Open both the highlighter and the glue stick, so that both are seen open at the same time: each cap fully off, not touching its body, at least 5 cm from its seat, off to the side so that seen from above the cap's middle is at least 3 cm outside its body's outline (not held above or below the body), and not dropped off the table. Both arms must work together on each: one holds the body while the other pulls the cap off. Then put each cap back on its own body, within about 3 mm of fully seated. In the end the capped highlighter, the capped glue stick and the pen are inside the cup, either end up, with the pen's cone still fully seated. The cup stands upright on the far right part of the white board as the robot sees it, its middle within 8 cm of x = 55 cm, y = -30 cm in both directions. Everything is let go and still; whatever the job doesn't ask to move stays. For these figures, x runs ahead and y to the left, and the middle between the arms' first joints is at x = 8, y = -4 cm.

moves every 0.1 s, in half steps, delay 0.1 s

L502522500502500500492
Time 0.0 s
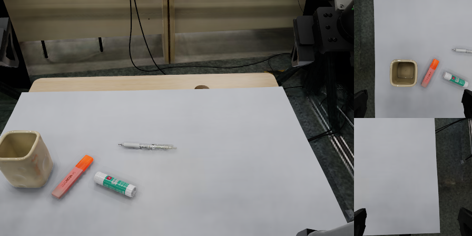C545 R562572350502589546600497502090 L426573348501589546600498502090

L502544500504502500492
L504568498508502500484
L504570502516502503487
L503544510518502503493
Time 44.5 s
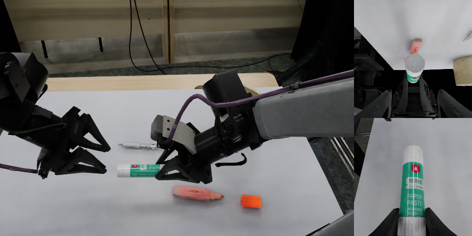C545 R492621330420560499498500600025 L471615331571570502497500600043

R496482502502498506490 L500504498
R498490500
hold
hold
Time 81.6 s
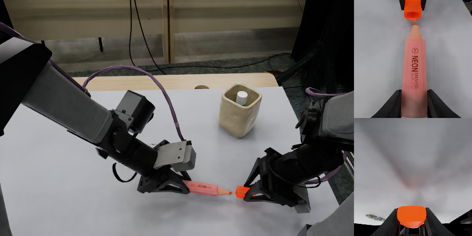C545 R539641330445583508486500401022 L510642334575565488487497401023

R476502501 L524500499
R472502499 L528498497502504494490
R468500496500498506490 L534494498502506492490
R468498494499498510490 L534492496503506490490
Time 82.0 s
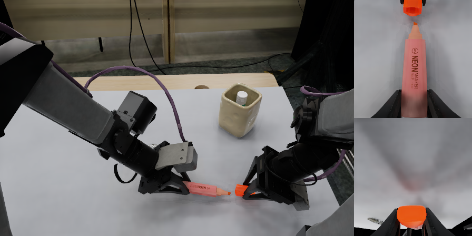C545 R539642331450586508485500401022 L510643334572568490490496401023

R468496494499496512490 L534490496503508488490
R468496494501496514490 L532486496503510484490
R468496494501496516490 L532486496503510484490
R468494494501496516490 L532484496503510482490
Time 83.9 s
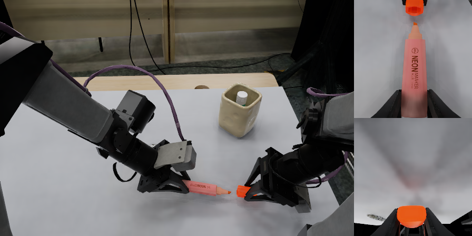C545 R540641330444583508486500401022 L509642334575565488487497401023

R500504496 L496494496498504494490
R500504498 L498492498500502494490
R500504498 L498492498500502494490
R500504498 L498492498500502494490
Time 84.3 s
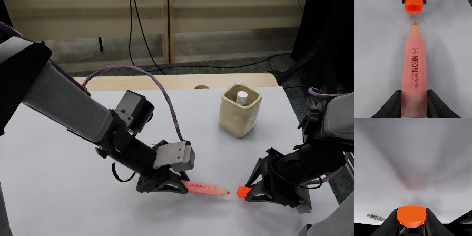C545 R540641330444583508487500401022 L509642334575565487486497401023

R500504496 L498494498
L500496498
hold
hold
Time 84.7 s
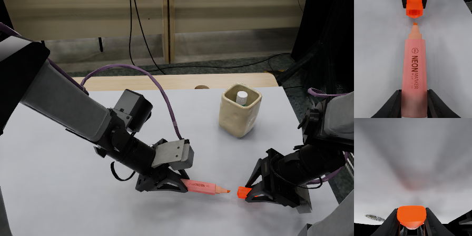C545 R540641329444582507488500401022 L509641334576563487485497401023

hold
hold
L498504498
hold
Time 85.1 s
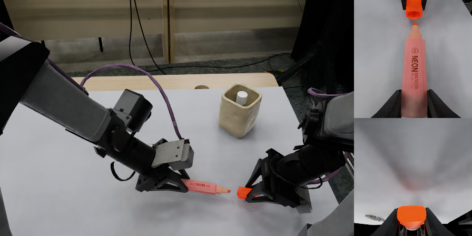C545 R540641329444582507488500401022 L509641334576563487485498401023

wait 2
R498502500 L500502502
R496502500 L502502502
R492502500 L508502500
R486500501 L514502501
R484500503 L518502501
R480500503 L520502499
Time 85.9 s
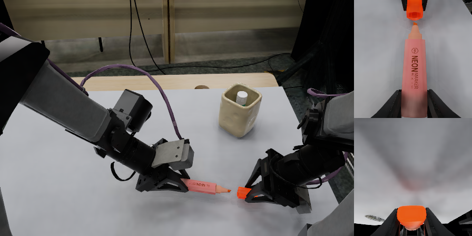C545 R539641329444582506488499401022 L510641334577563487485499401023

R480500505 L522504499
R478500505 L524504501
R480500507 L526502501
R480500507 L528502501
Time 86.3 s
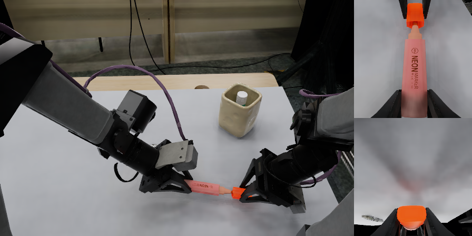C545 R536642329444583505487497401022 L511641333576564488486498401023

R484498507 L526500503
R488498507 L522500503
R494498508 L518500507
R494498506 L516500505
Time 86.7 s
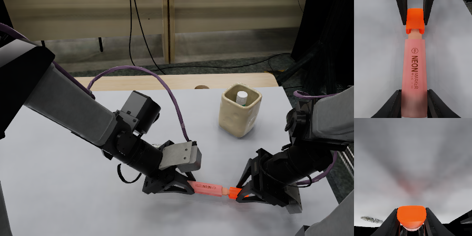C545 R535642330444583505487497401022 L513641333576564488487498401023

R494498506 L516500505
R494498506 L516500505
R494496504 L516498505
R492496504 L512496503
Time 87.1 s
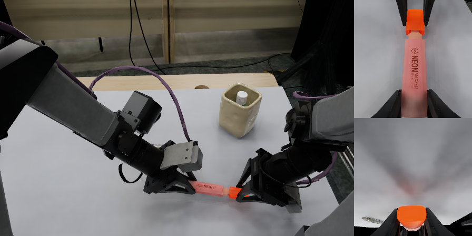C545 R535642330445583506486499401022 L514641333576564488486497401023

R494496502 L506498502
R496498500
R496498498
R496498498
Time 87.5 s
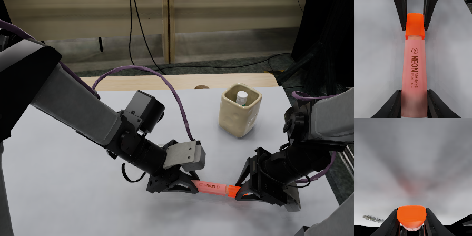C545 R535642331445583507486500401022 L515641334576564488486498401023

R496498498
R474488501501498512490 L522482495503506490490
R452478506503494522490 L545466490507512482490
R440466507506494532490 L557452485509518474490
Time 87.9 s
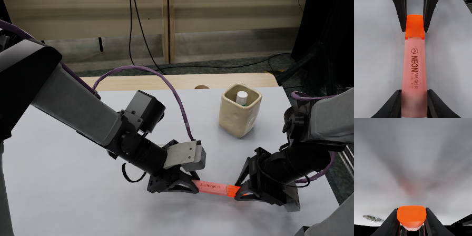C545 R534642331445583507487500401022 L515641334576564488486498401023

R430456506508492542490 L569438481512524467490
R424448506508490548490 L575426478514528461490
R416438506509488555490 L583414474514532455490
R416438506507488554490 L583416474514532455490
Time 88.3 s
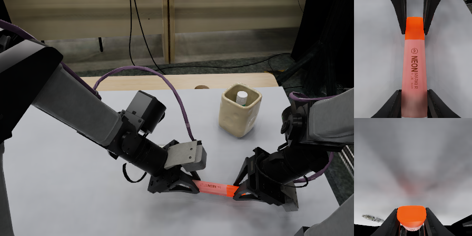C545 R534642331445583508487501401022 L515642333576564488486497401023

R416440506507488554490 L583416476514530457490
R436456505506492540490 L563438483512522467490
R452470504503494528490 L547456490509516476490
R456472504503494526490 L545460490507514478490
R468480502501496518490 L532474494505510486490
R478488503501498512490 L522484495505506490490
R486494501500498506490 L514492497502504496490
R492498502498500502490 L508498498500500498490
R496500500498500500490 L504502500500500502490
R500502500498500496490 L500506500500498504490
R504504500496502494490 L496510500498496506490
R508508498496502492490 L492514500498496508490
R514510499497502490490 L488518501497494510490
R518512497495502486490 L482522501497492512490
R518512497495502486490 L482522501497492512490
R516512497495502488490 L482520501497492512490
R516512497495502488490 L482520501497492512490
R516512497495502488490 L482520501497492512490
R516512497495502488490 L482520501497492512490
R516512497495502488490 L484520501497492512490
R516512497495502488490 L484520499497492512490
R516510497495502488490 L484520499497494512490
R516510497497504490490 L484518501497494512490
R516508499497504490490 L486516499497496510490
R514508499497504490490 L488516499497496510490
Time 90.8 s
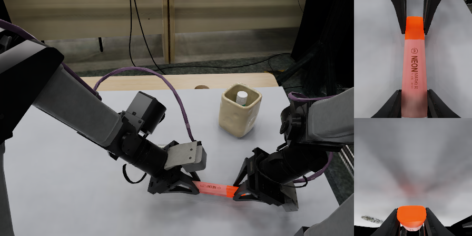C545 R534642331446584507487500401022 L515642333576564488487497401023

R514508499497504490490 L488514499498496508490
R514506501499504490490 L490512501498496508490
R514506501498502492490 L490512501498496506490
R512506501498502492490 L490510501500496506490
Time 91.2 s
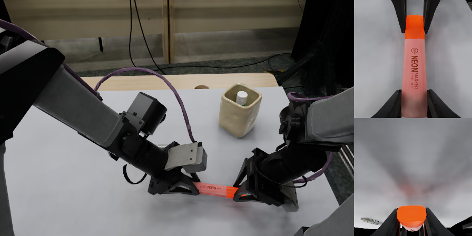C545 R534643330447584506487499401022 L515642333575565488487496401023

R510504501498502494490 L492508502500496506490
R510504501500502494490 L492508502
R510504501 L492508502
R510504501 L490508503
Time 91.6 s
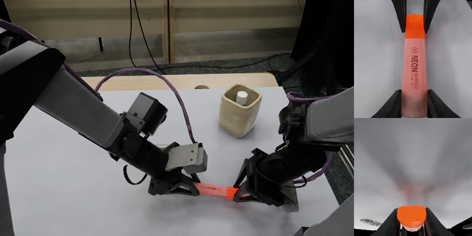C545 R534643330447585506487499401022 L515643333575565488487497401023

R510504501 L490506503
R504496502502500502490 L496496502500502498490
R498490502503498510490 L504486502502504492490
R498490502504498508490 L504486502502504492523
R496492502504498508490 L502486502502504492523
R496492504504498508490 L502486502502504492520
R476484507507494518490 L516476495503510484500
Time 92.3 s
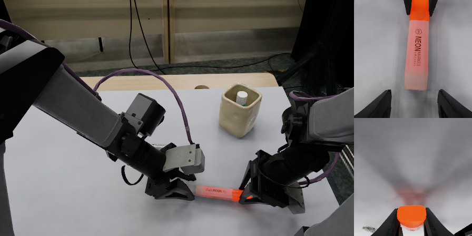C545 R538644329454589505485498401022 L511645334571570491492496400044

R467478510509494524490 L527468489503514480500
R463476512509494526490 L529466489503514478500
R475468513511492525490 L516460491501514478500
R487462513509492520490 L502454492501514480500
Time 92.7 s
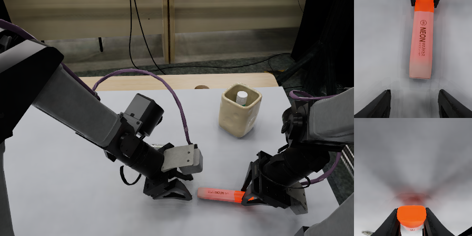C545 R539644330454589505486499401022 L511645335571570491491497401045

R486438537514480501490 L492442494501512482500
R477418559517468481490 L486430495501510484500
R470400579522456463490 L496436494499510484500
R472398579522454453490 L506450490499510484500
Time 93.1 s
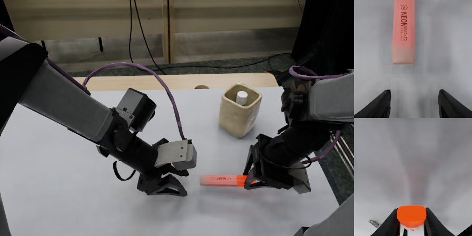C545 R538631342467594509503510401022 L508641335572569491490498401045

R481406567519456447490 L512464491497510484500
R487416559515458441490 L514466493499510484500
R491424558511458436490 L516464495499508484500
R493424562513456435490 L516464497499508484500
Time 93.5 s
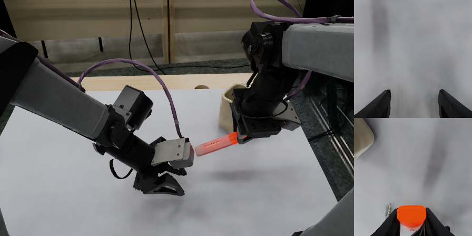C545 R536617354493599515527516405022 L507640334572569489489496401045

R495420566513454435490 L516466499501506486500
R497418568515454433490 L514472501501504488500
R496414572515452433490 L508484498500504492500
R496412572516452431490 L504494498
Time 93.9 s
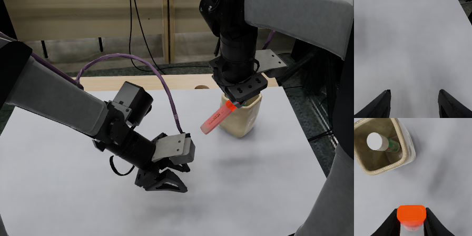C545 R534601370526592529556510418022 L510636334576564487486497401045

R497418568513456437490
R497426564513460443490
R498454538506472462490
R495478518501482480490
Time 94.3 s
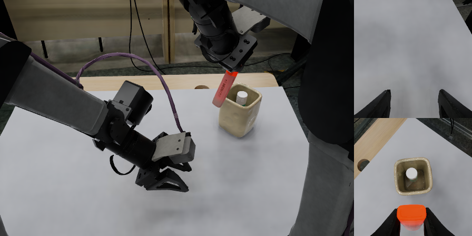C545 R535590379545579541570498428022 L510636334576563487485498401045

R490496503498488494490
R484502501498490502490
R480504503498492504490
R478504503498494506490
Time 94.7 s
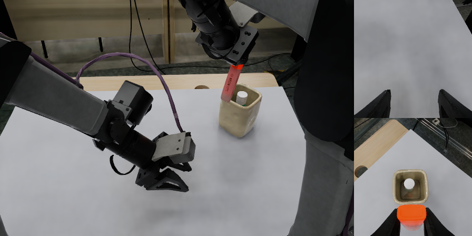C545 R536589379547578542571494430022 L510636334576563487485498401045

R480504503500496508490
R484504503500496508490
R488504501500498506490
R490504501
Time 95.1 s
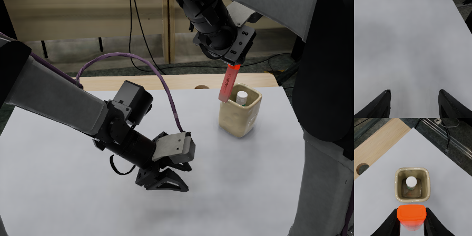C545 R534590379545579542573495432022 L510636334576563487485498401045

R494502502
hold
hold
hold
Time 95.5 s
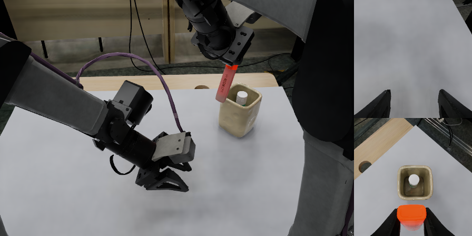C545 R533590379544579542573496432022 L510636334576563487485498401045

hold
hold
R508502508508500492490
R513504519519500483490
R519508523525500475490
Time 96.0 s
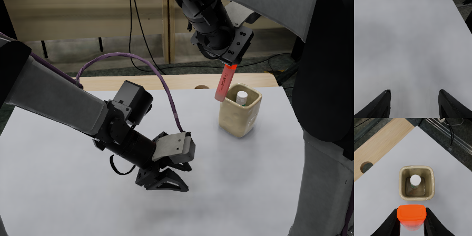C545 R533592381546577544573495432022 L510636334576563487485498401045

R521498525527498473490
R519480527531500476490
R519468525531500480490
R519466521529500481490
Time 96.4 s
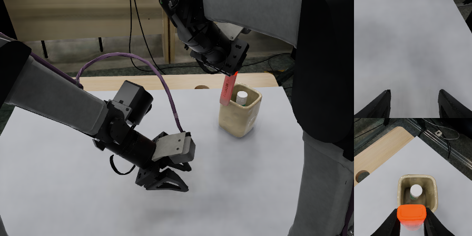C545 R534596384552568551573494432022 L510636334576564487485498401045

R519468517527500481490
R519470517527500479490
R515472513523500483490
R512472507519500489490
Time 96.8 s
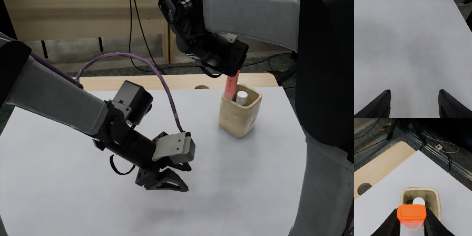C545 R536595386557560557574494433022 L510636334576564487485498401045

R510470503514502493490
R510470499510502495490
R510472495508502494490
R508474494508502494490
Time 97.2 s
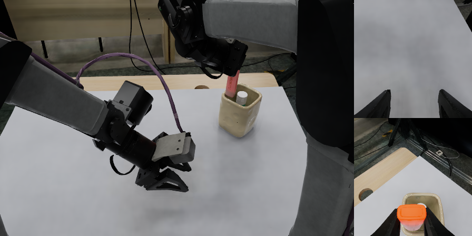C545 R536594387558557558574495432022 L510636334576564487485498401045

R508478494506502496490
R506488496
R504500498
R502504498
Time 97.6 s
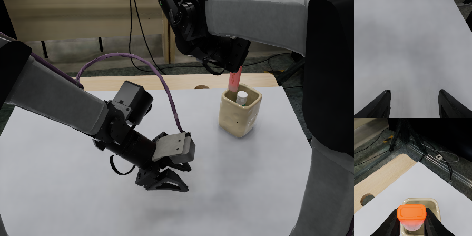C545 R537591387559554560573496432022 L510636334576564487485498401045

R500506498
R500504500
R500504500
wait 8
R500518500
R500532500
R498558500
R498570504
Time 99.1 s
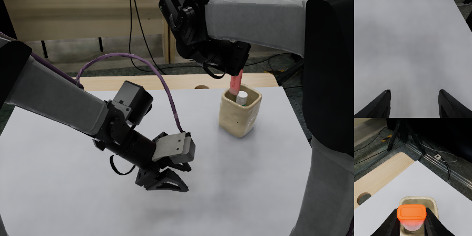C545 R538595386560555559573494432022 L510636334576564487485498401045

R496578508
R493576512506498504490
R491568514506498504490
R491548514506500504490
